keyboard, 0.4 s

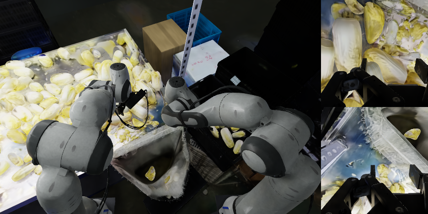R 49 964 563, -6 100 8, -34 5 -94, 57. L -195 962 606, -2 100 -5, -59 -5 -81, 78. Camera 1121, 0 84 55, 100 0 0

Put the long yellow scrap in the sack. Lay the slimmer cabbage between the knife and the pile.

R> a72 f65 w22 k4 q13 l3 L> a54 r3 w61 i3 q10 l1
